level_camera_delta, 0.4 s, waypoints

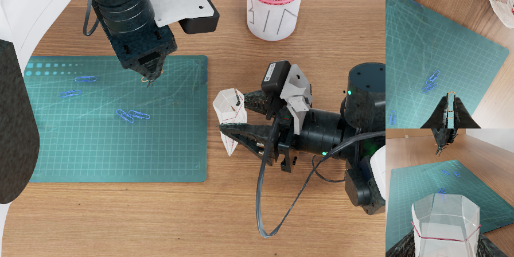R 37 645 390, -92 19 35, 36 2 93, 48. L -72 589 428, 16 99 -5, 39 -11 -91, 7. Camera 715, -3 87 50, 100 3 0

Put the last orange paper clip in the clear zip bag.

R500500500500500500495 L556473485484438480496
